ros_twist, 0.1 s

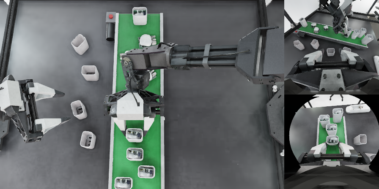R -44 9 65, -70 0 -72, 1 100 -1, 42. L 16 196 106, 23 -83 -51, -95 -30 4, 63. Camera -155 -24 817, 28 2 -96, 0 -100 -2

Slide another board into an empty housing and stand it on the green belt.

right_twist: {linear: {x: 0.003, y: 0.002, z: -0.002}, angular: {x: 0.00, y: 0.00, z: 0.00}}
right_gripper: {position: 0.000}
left_twist: {linear: {x: 0.003, y: 0.000, z: 0.000}, angular: {x: 0.00, y: 0.00, z: 0.00}}
left_gripper: {position: 0.063}
